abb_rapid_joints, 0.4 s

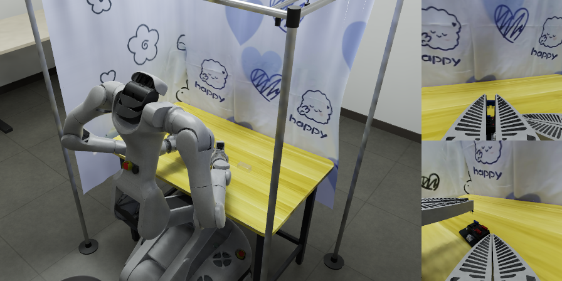R joints -89 -24 -25 -118 15 -21 10, 466 68 19, 68 65 -34, 66 -74 -10, 0. L joints 104 45 27 -130 -21 -2 35, 462 132 87, 97 -16 -19, -17 -99 -2, 17. Camera -849 -995 1239, 63 53 -56, 64 -77 0
T_ROB_R: MoveAbsJ [-88.7,-24.5,-25.3,-118.2,14.6,-20.9,9.9], vmax, fine, tool0;
T_ROB_R: g_MoveTo 0.0;
T_ROB_L: MoveAbsJ [103.7,44.5,26.7,-129.6,-21.4,-2.3,35.3], vmax, fine, tool0;
T_ROB_L: g_MoveTo 16.8;

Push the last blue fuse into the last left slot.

T_ROB_L: MoveAbsJ [103.6,40.0,29.6,-120.5,-15.3,-13.8,36.3], vmax, fine, tool0;
T_ROB_L: g_MoveTo 12.7;
